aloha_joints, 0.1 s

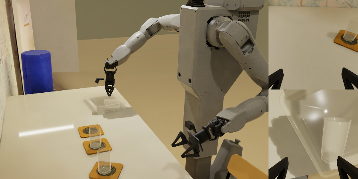R joints -24 -83 57 96 -126 -43 -37, 427 -546 138, 7 0 -100, -32 -95 -2, 73. L joints -40 5 22 -122 11 17 17, 366 385 187, 93 -1 -38, -1 -100 0, 89. Torso joints -191. Base. Head -12 57. Camera 965 1438 912, -32 -88 -34, -94 34 0
[-0.705, 0.082, 0.384, -2.136, 0.196, 0.289, 0.294, 0.99, -0.420, -1.449, 0.999, 1.671, -2.194, -0.749, -0.652, 0.81, -0.191, 0.000, 0.000, 0.000, -0.204, 0.990]

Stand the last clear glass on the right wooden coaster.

[-0.705, 0.082, 0.384, -2.136, 0.196, 0.289, 0.294, 0.99, -0.424, -1.447, 0.998, 1.639, -2.212, -0.787, -0.654, 0.82, -0.191, 0.000, 0.000, 0.000, -0.204, 0.989]
